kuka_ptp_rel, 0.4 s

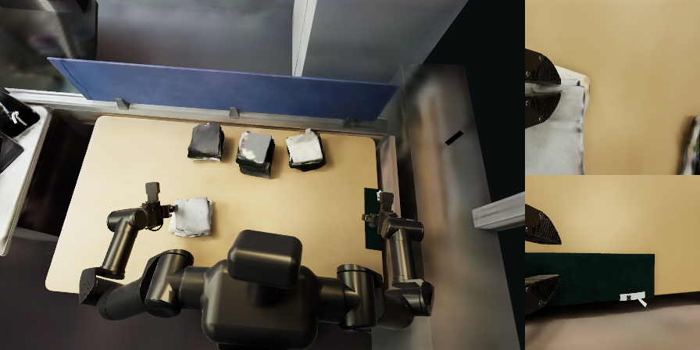R joints 4 -44 -1 -87 -43 59 1, 361 -486 46, 34 -2 -94, -4 -100 1, 36. L joints 20 49 9 -99 71 55 14, 321 434 80, 37 -8 -93, 16 -98 15, 9. Camera 16 7 1424, 35 2 -94, 8 -100 1

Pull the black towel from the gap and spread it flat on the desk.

R: PTP_REL {A1 -0.60, A2 0.73, A3 1.09, A4 1.54, A5 0.68, A6 -1.30, A7 0.55}
R: GRIP(36.1)
L: PTP_REL {A1 0.12, A2 0.05, A3 0.11, A4 -0.18, A5 0.00, A6 -0.03, A7 0.00}
L: GRIP(0.0)
